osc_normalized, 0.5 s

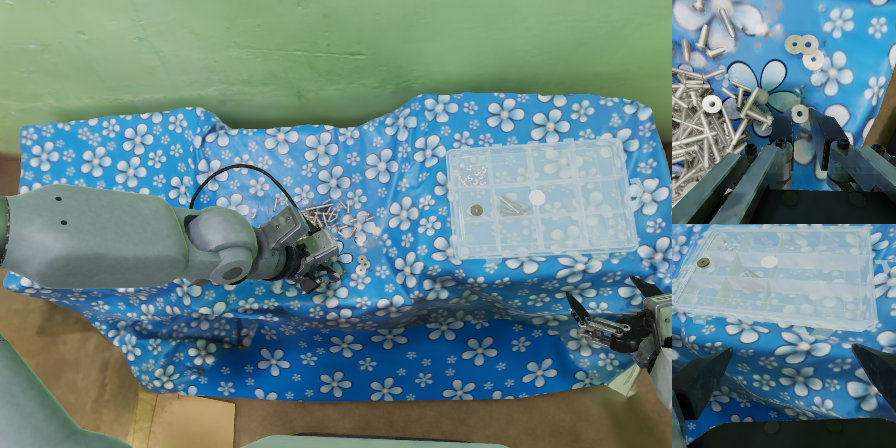R 294 -329 105, 78 22 -59, 26 -97 -3, 101. L 327 89 4, 5 -42 -90, -86 -48 18, 15. Camera 140 2 873, 31 9 -95, 2 -100 -9

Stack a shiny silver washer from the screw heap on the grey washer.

[0.000, 0.000, 0.000, 0.000, 0.000, 0.000, -1.00, 0.056, -0.137, 0.282, 0.039, -0.051, -0.001, 0.78]
